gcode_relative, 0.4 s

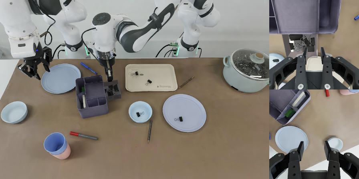R 529 -385 292, 1 -6 -100, 84 -53 4, 48. L 423 -131 132, 1 0 -100, -98 -19 0, 34. Camera 1041 -33 886, -58 3 -81, 3 100 2

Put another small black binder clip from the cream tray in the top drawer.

T1 G91 G1 X0.0 Y0.0 Z0.0 A0.0 B0.0 C0.0 S49.0
T2 G91 G1 X-84.4 Y39.3 Z-33.3 A0.2 B0.1 C-0.4 S46.8
